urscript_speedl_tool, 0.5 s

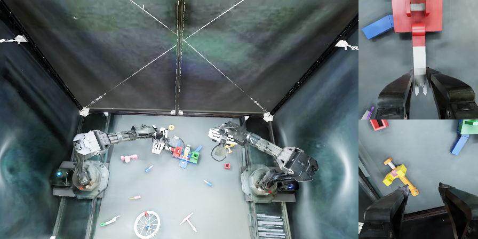R 253 1116 394, 0 100 0, -96 0 29, 41. L -56 1224 398, 26 96 -7, -29 1 -96, 16. Camera 1269, 2 90 43, 100 -3 0

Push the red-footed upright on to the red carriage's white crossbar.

speedl(in_tool([0.000, 0.000, 0.000, 0.00, 0.00, 0.00]), a=5) # right
rq_move(76) # right
speedl(in_tool([0.001, 0.000, 0.001, 0.00, 0.00, 0.00]), a=5) # left
rq_move(255) # left
